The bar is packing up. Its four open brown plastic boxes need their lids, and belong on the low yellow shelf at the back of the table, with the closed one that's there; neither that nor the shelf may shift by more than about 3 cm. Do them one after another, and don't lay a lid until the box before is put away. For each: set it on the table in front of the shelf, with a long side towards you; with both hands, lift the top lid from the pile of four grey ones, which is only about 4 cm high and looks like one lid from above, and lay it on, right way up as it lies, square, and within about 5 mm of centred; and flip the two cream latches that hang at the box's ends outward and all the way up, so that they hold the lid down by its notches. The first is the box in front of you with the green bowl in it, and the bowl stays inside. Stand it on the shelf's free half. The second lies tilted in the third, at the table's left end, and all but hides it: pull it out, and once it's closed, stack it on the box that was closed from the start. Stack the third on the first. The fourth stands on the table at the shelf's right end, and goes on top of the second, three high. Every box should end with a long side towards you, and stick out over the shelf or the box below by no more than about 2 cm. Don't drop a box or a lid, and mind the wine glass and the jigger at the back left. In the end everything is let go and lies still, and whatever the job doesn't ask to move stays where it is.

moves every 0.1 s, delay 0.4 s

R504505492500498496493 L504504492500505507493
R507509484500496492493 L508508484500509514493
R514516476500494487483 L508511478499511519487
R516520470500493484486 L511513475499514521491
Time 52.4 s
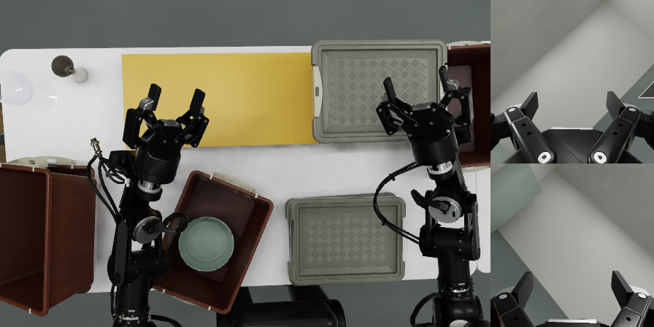C596 R581663282456471585568428511088e624689164 L488665273532466588429430498088e460686154

R519523468500493482480 L511513474500514522487
R517523466500492482487 L511514475500514522491
R518523467500492481483 L511514474499514522488
R518523467500493481489 L511513475499514522492
R518523467500493481486 L512512474500514522490
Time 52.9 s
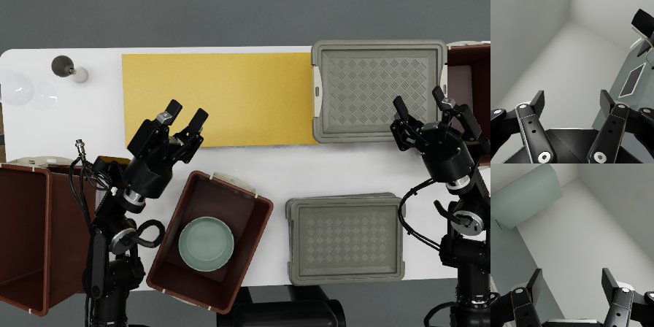C596 R587670269441483578548414517064e635689157 L494670262559482578457411512070e451681150

R517523466500493481491 L512512474500514522493
R518523467500493481489 L512513473500514522492
R517523467500493481493 L512513473500514522494
R517523468500494481494 L513514473500514522494
R516522468500494481500 L514513473500514522500e491469506
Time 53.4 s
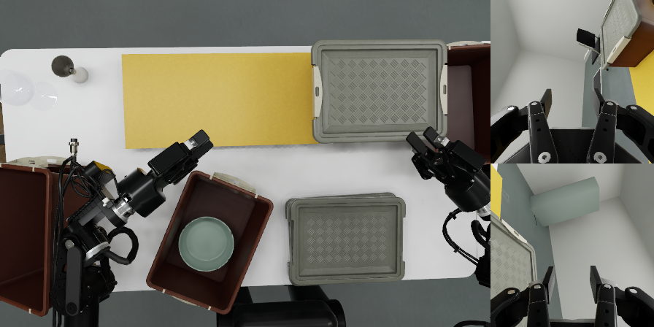C596 R595681252428504569514403520040e650684146 L500678249579512560499402521054e443671149

R515523467500494481500 L515514473499514522500e493466507
R514523467500494481500e519474478 L514515473499514523500
R514523467499493481500e519471481 L514516471500514523500
R516524467498493481500 L514516470501513522500
R516522468497492482500 L512518469502513522500e500473506
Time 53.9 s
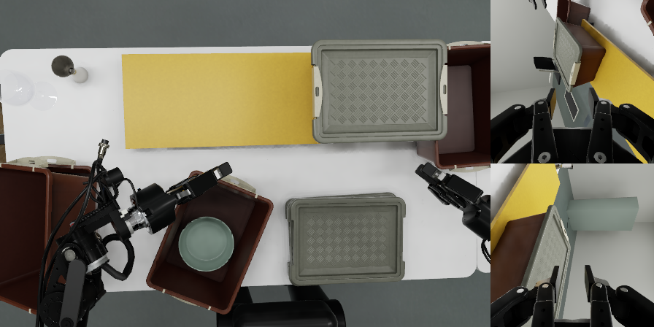C596 R603692235425529560478404519031e660676135 L507686234580546538543411518046e439659151

R515522468497492482500 L511519468503513523500e501463507
R516522469497492482500e510467489 L508520467504512523500
R515522467496491483500e509464491 L508520466504512523500
R517523468495491482500 L507521465504512524500e517454513
R516522468494491482500 L507521465505513524500
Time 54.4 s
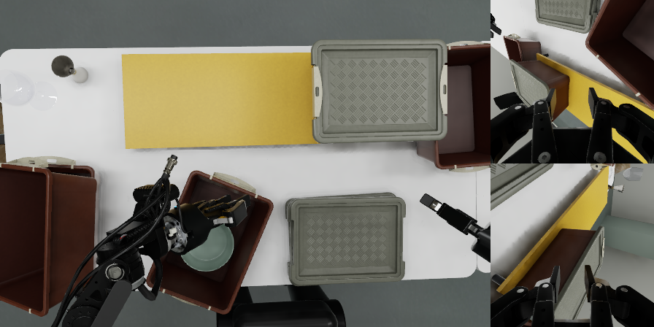C596 R611704219432554550445418515031e667664127 L514697219561576522578437503046e440645156

R516522468494491482500 L506521465506514523500
R516521469495491483500e502469500 L504522464506513523500
R515521469494491484500e501470502 L503522464507513524500e564452519
R516520470494491484500 L503522463507513524500e581457516
R513514478496493487500 L502519469506511520500
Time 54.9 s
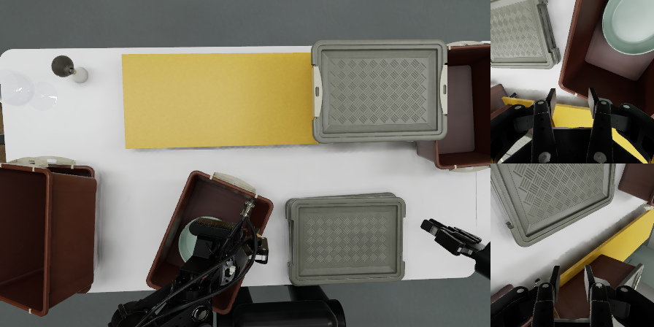C596 R618714205444575536423438510031e670651124 L518707202532593517594470484046e449627162

R509512481496494490500 L501516474505510517500
R505507489497497495500 L500509486503506509500e543491499
R500501497 L499502496501503503500
Re500495502 L498500501
Re500495502
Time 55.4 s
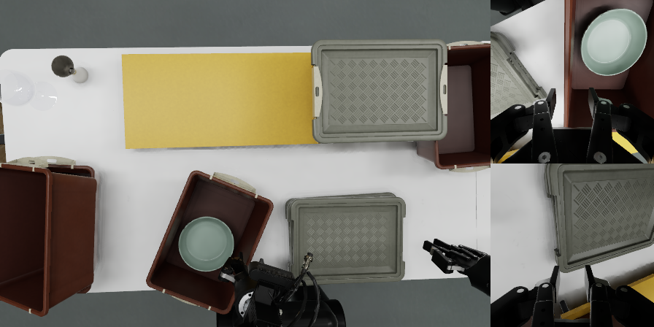C596 R627724190464591521407463501031e670641124 L521719183497597525592512463046e480609170

hold
hold
hold
hold
hold
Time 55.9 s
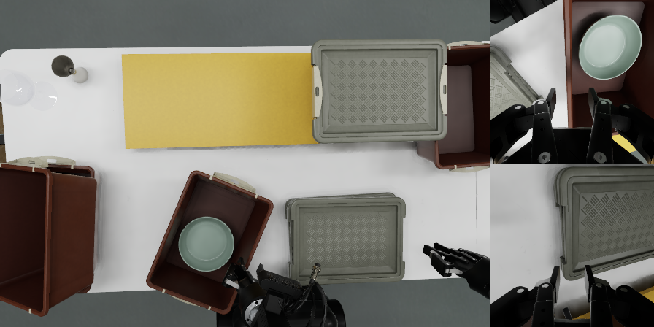C596 R627724189465591520407464501031e670640124 L521720182495597526591515461046e488607170

hold
hold
L500510502
L500520504
L499525504499499501500e521512506
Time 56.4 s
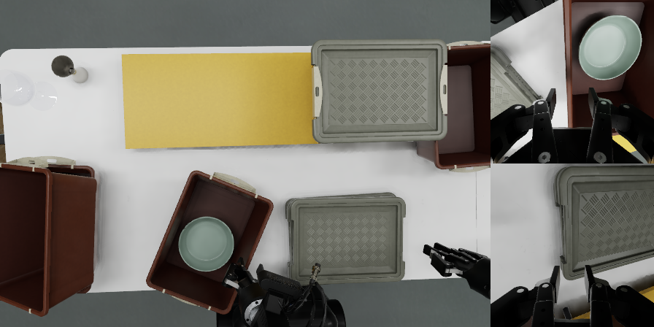C596 R627725189465591520407464501031e670640124 L520720182495597526591515461046e489607170

L499525504e525510504
L498513504501499501460
L498504501501499500460
L500501500500499500469
L500501499499500500488
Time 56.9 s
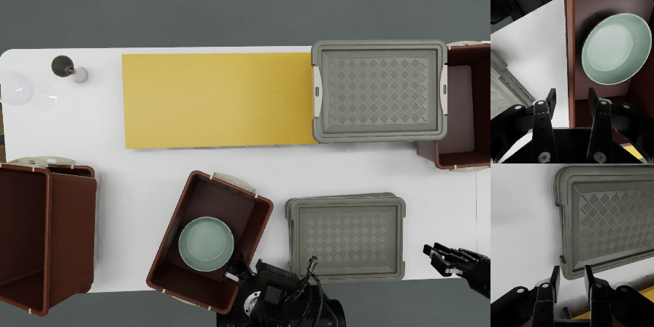C596 R627725189465591520407464501031e670639124 L521729184495597525591515461046e494611172

hold
hold
hold
L500487499500503500497
L501473499500506500497
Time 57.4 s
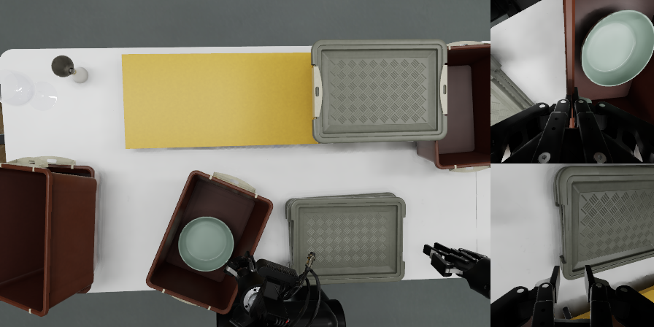C596 R627725189464591520407464501031e670639124 L520730185494597526591516462005e496611172

L494476501501515499497e492471481
L485486502502522499497e488478484
L478493501501523501497
L483495502500522500496
L486497504500522500496
L487499505500522500496
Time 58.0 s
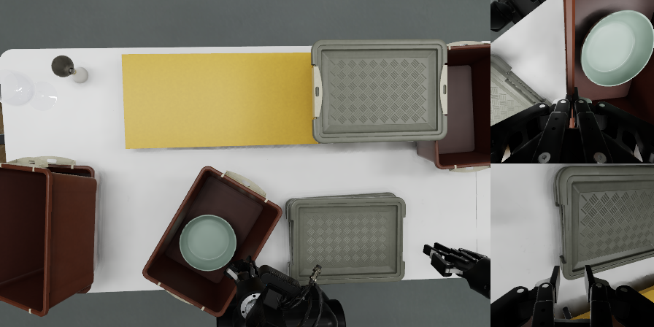C596 R627725189464591520407464501031e670639124 L518722184501597526580515442005e492604168

L487501502500522500496
L486503499501522500496
L482506496500521500496
L480507494500521500496
L488515499500513500496
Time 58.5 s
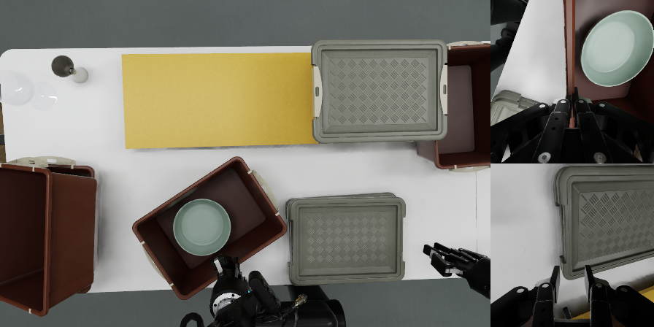C596 R627725189464591520407464501031e670639124 L511722184512597522547515413005e483601165

L498523501500506499496e494522516
L501515501500503499496e495516511
L502504501
L502500502
L502500502
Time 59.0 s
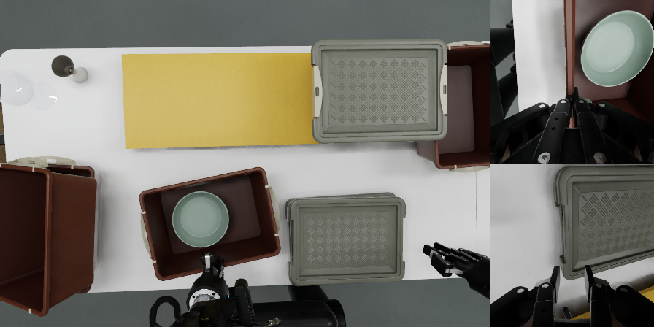C596 R627725189464591520407464501031e670639124 L504728182517597518517515403005e478603166

L501500502
L501499502
L501499502
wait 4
L501500500501500500532
L501500500501500500532
L500501497499500500523
L499501497499500500505
hold
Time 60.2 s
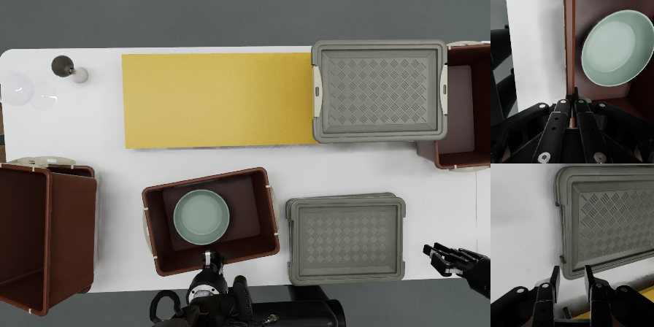C596 R627725189464591520407464501031e670639124 L505729183518596519517516403012e477606168

hold
hold
R498500499499501499500 L494486497498499501500
R496500498498501498500 L488472496497497501500
R493500498497501497500 L506467500496490499500
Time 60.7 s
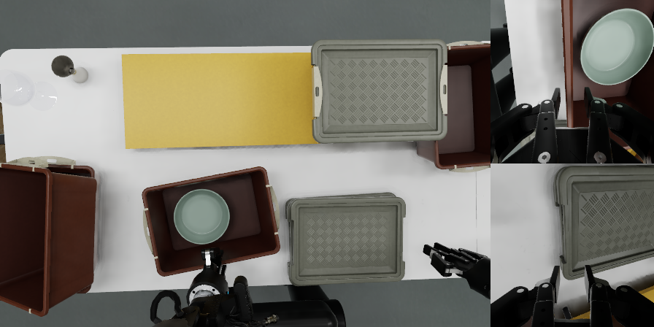C596 R627725189464591520407464501031e670640124 L505729183519597518517515403035e476605167

R491500497496502497500 L525470500494484497500
R490499498497502497500 L538481502493483495500
R491500499497502497500e499502511 L541491503493481494500
R491501499497502497500e499501512 L538497500493480494500
R493499502498501497500 L533500497493480494500
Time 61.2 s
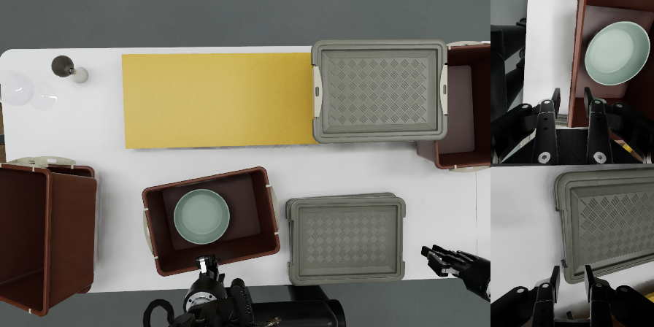C596 R625725187469594516406468506031e670642126 L507718180518598512532506405035e476599161

R492501502 L529503494493480494495e504510511
R494502502500500498500 L528506493493480494495e502512512
R497506501500500499500e499494507 L527509492493479493500
R499505504503499500500 L525511493494478494500
R503510504504498502500 L523516494494478495500
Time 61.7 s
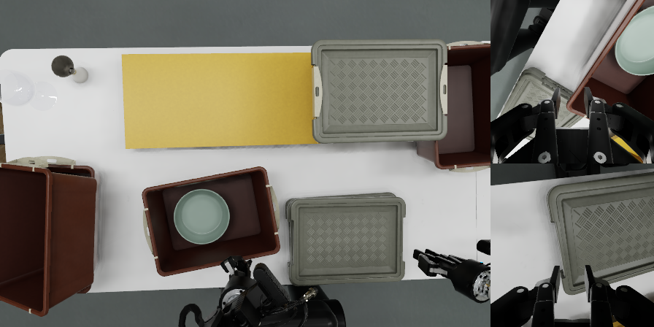C596 R621726186474596511405473512031e670643130 L525716180525597508566489425033e482600163

R506514500504497503500 L524519495495479496500
R509517499503498504500 L523522499496478497500
R508517499503498504500 L523524501496478497500
R507519500503498503500 L524527502496478498500e510540519
R504521501503498503500 L525528502496477498500e509546518
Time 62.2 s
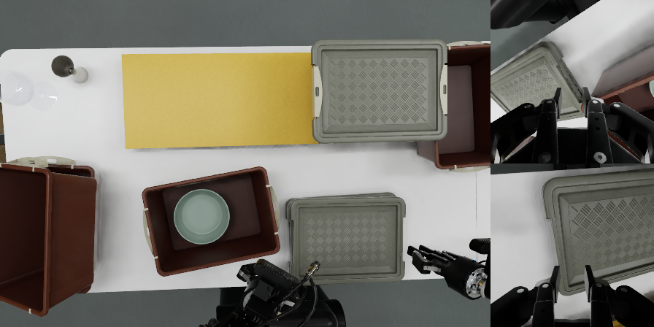C596 R620730187471595515405470507031e670642131 L538723178531594510588475461030e486609171

R499519501 L520528500497485498500
R496516500 L513528501498493499500
R496509501 L506516501499497500500
R499504500 L501505500e496510502
Le494505501
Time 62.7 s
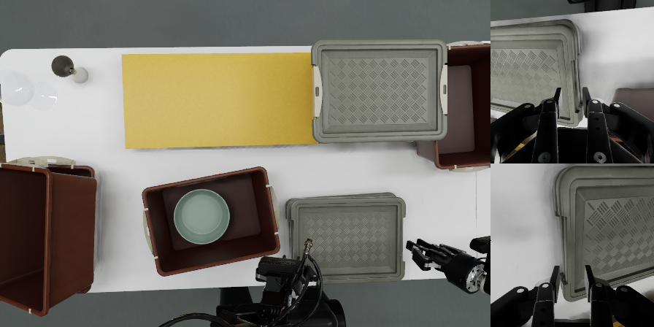C596 R623739188465592520407464501031e670644130 L549737180529594518596471498030e492625178

L502500501
L502499501
L502499501
hold
hold
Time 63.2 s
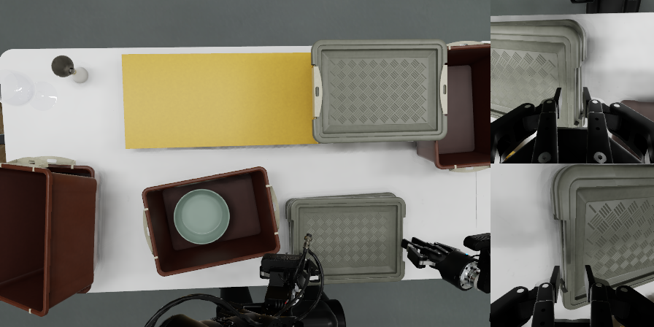C596 R622741189465592520407464501031e670647131 L550741180529594517596471500030e493632180

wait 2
R498506501 L502506500
R497511502 L503512501
R496512501 L502513501e495518503
R496510501 L501511500499500500500e492517502
R497505500 L501506499
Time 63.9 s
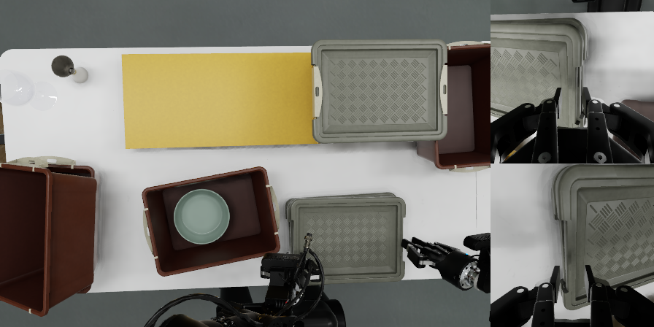C596 R622742189465592520407464501031e670647131 L550741181529594518596470500030e493632180

R498504500 L500505500
R499506501 L501506501
R498507501 L501508500
R497506501 L501507499e495512501
R498504501 L500506499e493511501
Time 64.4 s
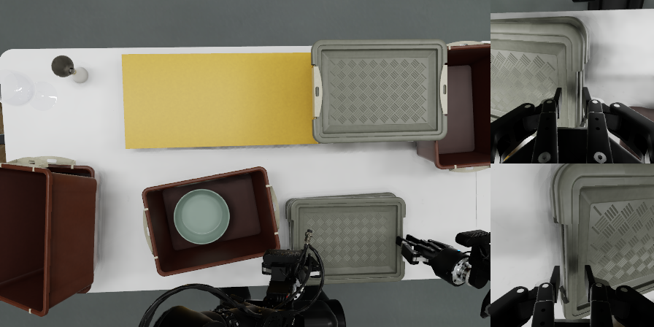C596 R620746189465592520407464501031e669651133 L552745181529594517595470501030e492639181

R499503501 L501504499
R499502500 L500502499
R499502500 L500502499
hold
hold
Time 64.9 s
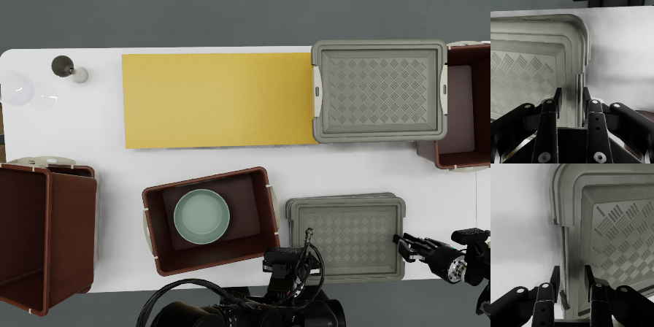C596 R620749190465592519407464501031e669653133 L552748182529594517596470500030e492642181

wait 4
R499497500 L500497499
R499492500 L500493499
R499493500501500501494 L500494500500500499495
R500496501501500500494 L499498501500500499495
hold
hold
hold
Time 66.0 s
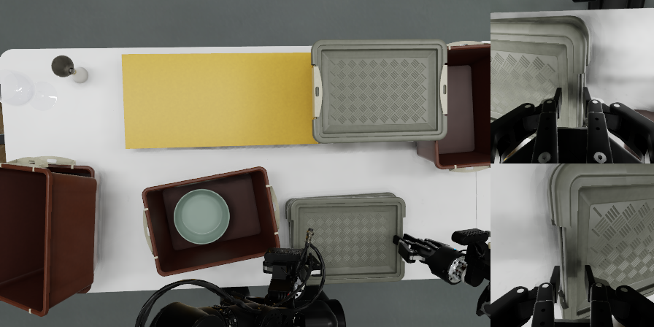C596 R619748189465592520407464501030e669653133 L552747181529594517595470500029e491641181

hold
R500499501501500500475 L499500499500500500475
R500499501500500500475 L499500499500500500475
R500500500500500500488 L500500500500500500487
R499500500500500501489 L500500501500499500489
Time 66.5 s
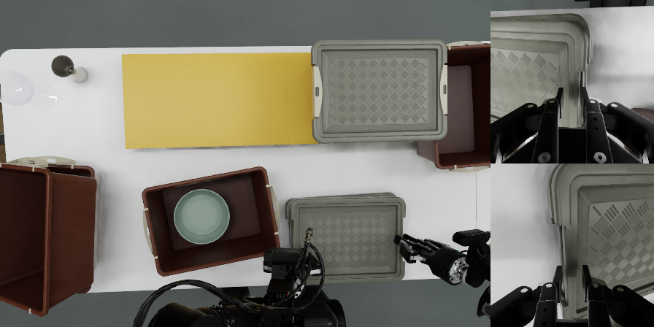C596 R619747189465592520407464501026e669652133 L552746182530594517595469500026e491641181

R499500500500500501489 L500500501500499500489
R499500500500500500489 L500500500500500500489
R500486500500499500490 L500486500500499500490
R500471501 L500473500
R504459517501495501490 L505458507501495501490
